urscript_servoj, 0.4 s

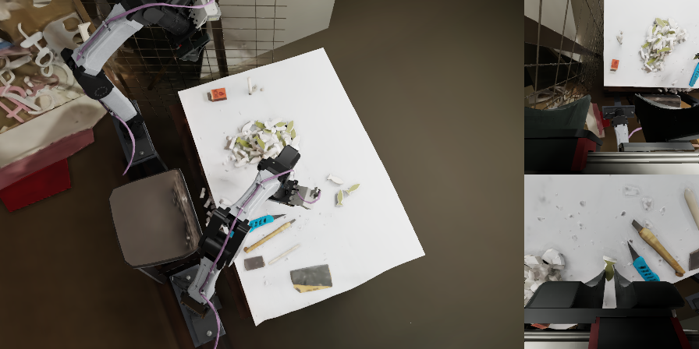R joints 33 124 95 -61 16 75, 348 -98 41, 17 -22 -96, -67 -74 5, 16. L joints 11 85 111 -88 6 11, 272 349 323, 48 -1 -88, -3 -100 0, 87. Camera 175 -382 1405, 12 26 -96, 92 -40 0
servoj([0.5811, 2.1564, 1.6645, -1.0580, 0.2871, 1.3045]) # right
rq_move(207) # right
servoj([0.1904, 1.4776, 1.9331, -1.5314, 0.1063, 0.1873]) # left
rq_move(0) # left

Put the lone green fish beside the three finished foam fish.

servoj([0.4902, 2.1671, 1.7674, -0.9935, 0.2333, 0.8454]) # right
rq_move(249) # right
